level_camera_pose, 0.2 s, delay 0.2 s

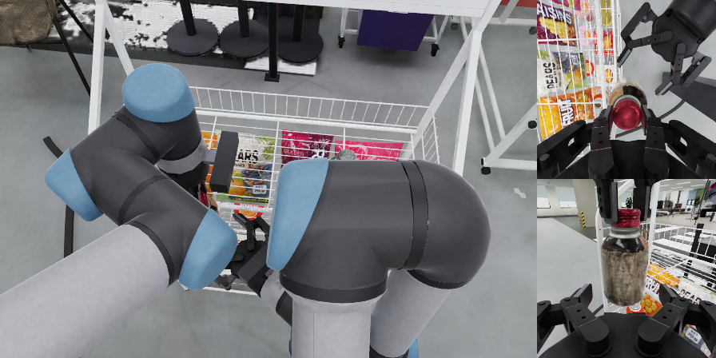R -100 741 278, -69 24 68, 70 0 72, 85. L -131 647 309, 0 100 0, -14 0 -99, 34. Camera 1071, -1 88 47, 100 1 0
R475685319431524568570500572085 L467662327500600500486500401034

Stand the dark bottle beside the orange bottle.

R475685319430525567569500572085 L472663321500600499486499401000
